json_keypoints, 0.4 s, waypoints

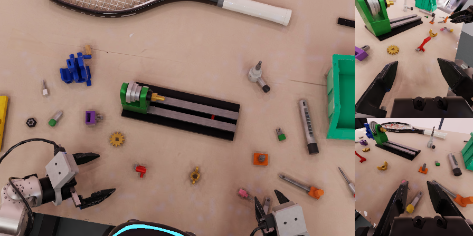R 207 -174 52, 77 45 -46, 51 -86 2, 39. L 185 161 44, 52 -76 -40, -75 -63 22, 82. Camera 81 -19 936, 27 6 -96, 22 -98 0
{"right": {"points": [114.8, -228.2, 107.8, 191.5, -149.0, 51.9, 221.9, -199.8, 53.0]}, "left": {"points": [122.6, 251.4, 91.5, 146.6, 128.6, 55.0, 222.6, 192.4, 32.3]}}

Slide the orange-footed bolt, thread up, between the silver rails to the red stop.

{"right": {"points": [152.8, -175.5, 110.2, 252.1, -134.6, 50.5, 259.6, -186.7, 50.4]}}
